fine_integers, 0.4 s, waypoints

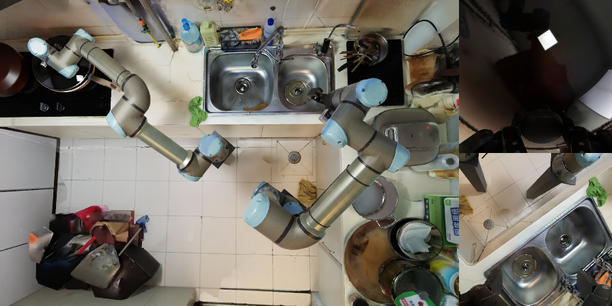R 380 -21 521, -2 26 -96, -8 96 26, 87. L -181 1201 247, -10 51 -86, -99 -14 4, 49. Camera 18 -5 1530, 1 12 -99, 65 -76 -9
38005,-2135,52062,1339,-30995,-4166,8743,-18114,120141,24678,-20629,18146,6102,4861

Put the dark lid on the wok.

38000,-2114,52076,1300,-30963,-4196,8725,-18115,120159,24352,-20609,18119,6083,785
